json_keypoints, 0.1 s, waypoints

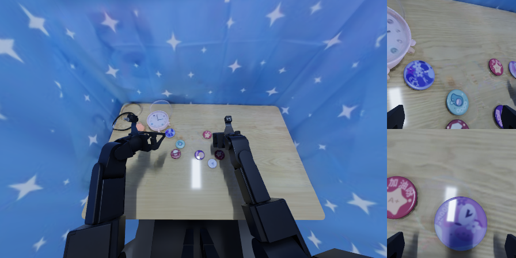R 493 -129 52, 57 6 -82, 9 -100 -1, 82. L 463 182 140, 64 -53 -56, -30 -84 45, 80. Base. Camera 218 27 612, 50 -1 -87, -1 -100 1
{"right": {"points": [424.5, -135.8, 150.6, 488.3, -78.2, 52.6, 497.4, -179.7, 51.9]}, "left": {"points": [386.1, 245.2, 207.1, 447.6, 139.6, 162.6, 478.0, 223.9, 117.7]}, "base": [0.0, 0.0, 0.000]}

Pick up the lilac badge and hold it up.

{"right": {"points": [426.5, -134.9, 148.4, 490.4, -76.9, 50.5, 499.5, -179.1, 49.7]}, "left": {"points": [385.6, 242.8, 205.6, 447.6, 136.4, 163.7, 479.0, 220.0, 118.0]}, "base": [-0.3, 0.2, 0.001]}
